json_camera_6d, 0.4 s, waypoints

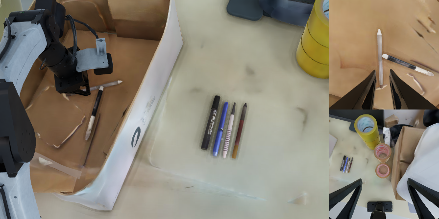R 423 -23 562, 12 -9 99, 99 1 -12, 98. L -191 -57 960, 29 41 87, 23 85 -48, 31. Camera 855, -11 -41 -90
{"right": {"position": [0.423, -0.023, 0.562], "rotation": [-0.005, -0.996, -0.094, 0.993, 0.006, -0.116], "gripper": 0.098}, "left": {"position": [-0.191, -0.057, 0.960], "rotation": [0.930, -0.335, -0.151, 0.229, 0.849, -0.475], "gripper": 0.031}}

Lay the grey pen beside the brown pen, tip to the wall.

{"right": {"position": [0.423, -0.023, 0.562], "rotation": [-0.004, -0.996, -0.094, 0.993, 0.007, -0.115], "gripper": 0.098}, "left": {"position": [-0.192, -0.050, 0.983], "rotation": [0.943, -0.305, -0.136, 0.221, 0.875, -0.430], "gripper": 0.031}}
